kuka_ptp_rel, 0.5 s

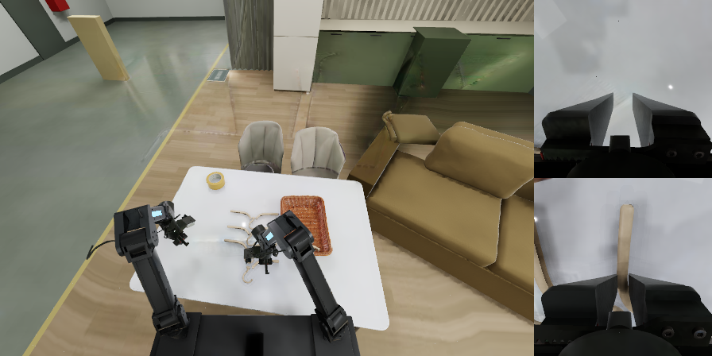R joints 35 137 67 -16 -6 -57, 285 -20 21, -1 13 -99, -100 -5 1, 11. L joints 19 122 71 -38 0 58, 335 374 119, -2 0 -100, 62 78 -1, 21. Camera -90 -53 1052, 66 2 -75, 1 -100 -1

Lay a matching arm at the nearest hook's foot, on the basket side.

R: PTP_REL {A1 0.58, A2 1.07, A3 1.03, A4 0.07, A5 0.03, A6 0.53}
R: GRIP(0.0)
L: GRIP(21.6)
